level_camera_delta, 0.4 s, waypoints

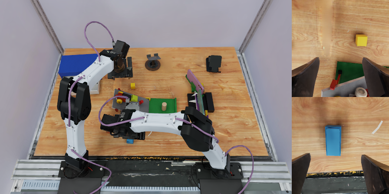R -88 885 347, 3 89 46, 100 1 -9, 85. L -145 843 645, -3 87 49, 100 0 7, 69. Camera 958, -2 85 52, 100 2 0

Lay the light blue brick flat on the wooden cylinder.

R497511506503500497501 L500500500500500500501
